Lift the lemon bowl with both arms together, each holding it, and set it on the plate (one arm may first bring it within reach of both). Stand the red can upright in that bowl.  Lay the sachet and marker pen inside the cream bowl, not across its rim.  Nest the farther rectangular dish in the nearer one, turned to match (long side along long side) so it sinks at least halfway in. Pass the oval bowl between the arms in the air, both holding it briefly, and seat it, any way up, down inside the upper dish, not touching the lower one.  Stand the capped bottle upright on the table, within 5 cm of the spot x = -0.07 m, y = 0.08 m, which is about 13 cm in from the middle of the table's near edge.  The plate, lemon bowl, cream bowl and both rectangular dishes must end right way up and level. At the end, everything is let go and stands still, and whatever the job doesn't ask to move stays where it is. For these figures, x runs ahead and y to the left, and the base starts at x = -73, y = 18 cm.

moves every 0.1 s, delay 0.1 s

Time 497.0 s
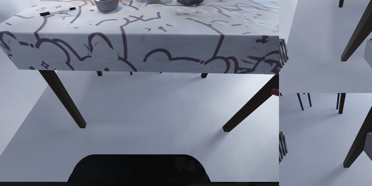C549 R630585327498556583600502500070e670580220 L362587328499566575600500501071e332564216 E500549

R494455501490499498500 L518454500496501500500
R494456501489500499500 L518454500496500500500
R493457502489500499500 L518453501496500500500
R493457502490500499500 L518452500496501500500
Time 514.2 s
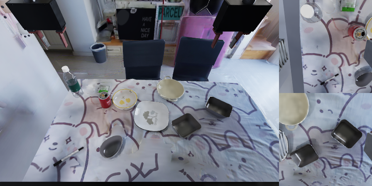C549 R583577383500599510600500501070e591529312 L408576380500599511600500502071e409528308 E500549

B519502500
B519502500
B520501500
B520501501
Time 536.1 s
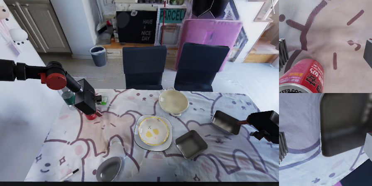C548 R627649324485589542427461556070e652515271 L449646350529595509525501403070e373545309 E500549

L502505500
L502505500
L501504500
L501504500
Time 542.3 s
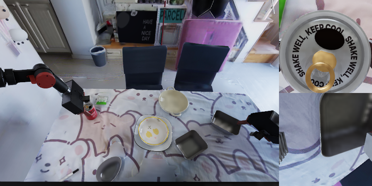C548 R627649324485589542427461556070e652515271 L432651355529595509525501403070e361556303 E500549

hold
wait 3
L500500500500500501494
L500500500500500501494
L500500500500500500488
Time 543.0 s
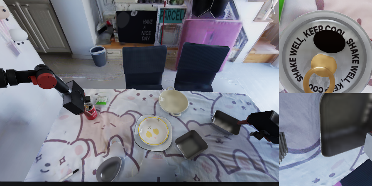C548 R627649324485589542427461556070e652515271 L432652355529595509526501403067e362556303 E500549

L500500500500500500488
L500500500500500500488
L500500500500500500494
L500500500500500500494
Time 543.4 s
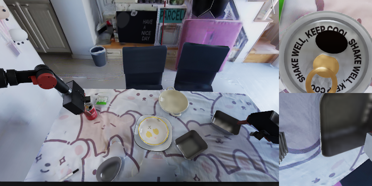C548 R627649324485589542427461556070e652515271 L432652355529595509526501403064e362556303 E500549

L500485500500500500494
L500470500500500500504
L512468498
L523473493
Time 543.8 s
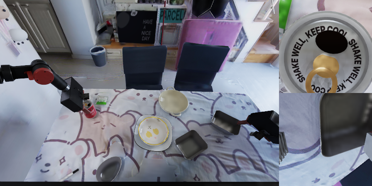C548 R627649324485589542427461556070e652515271 L433645355529595509526501403064e362553303 E500549

L528476491
L528476491
L528476491
L528476491
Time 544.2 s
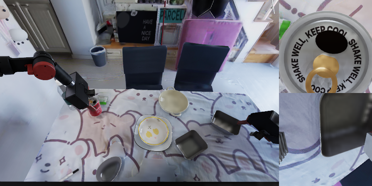C548 R627649324485589542427461556070e652515271 L444635351529595509526501404064e366546305 E500549

L528476491
L529475491
L517486494
L505496498
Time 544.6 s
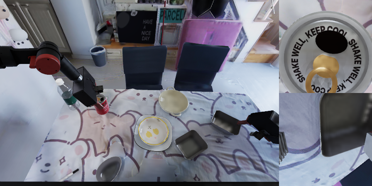C548 R627649324485589542427461556070e652515271 L456625347529595509526501403064e373540308 E500549

hold
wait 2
L504500500e504500502
L517500500e515498506
L535501498e531497511
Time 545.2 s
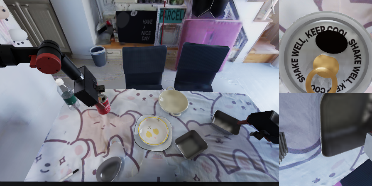C548 R627649324485589542427461556070e652515271 L458625347529595509526501403064e376539308 E500549

L550502495500500501500e545496514
L562504490e556497514
L570506483e563498510
L574507476e566500506
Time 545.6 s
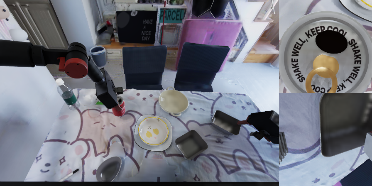C548 R627649324485589542427461556070e652515271 L479626344528596509527501404064e395538313 E500549

L573508470e565502500
L567509466e560503496
L556508466e550503493
L542507471500501499500e537503492
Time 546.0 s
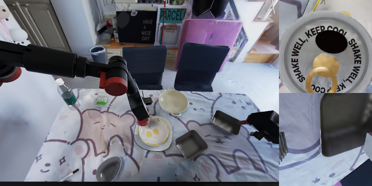C548 R627649324485589542427461556070e652515271 L508629331528596509527501404064e419539313 E500549

L525504482e521502495
L510501493e508500498
L502500499
hold
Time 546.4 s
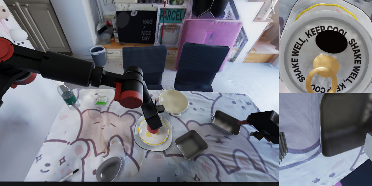C548 R627649324485589542427461556070e652515271 L517631325529595508526501403064e429540311 E500549

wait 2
L500506500
L500512500
L500514500
L500514500
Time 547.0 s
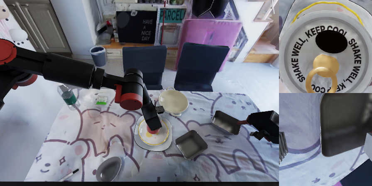C548 R627649324485589542427461556070e652515271 L517634325529595508526501403064e429541311 E500549

L500511500
L500511499
L500513500
L500514500500501500500
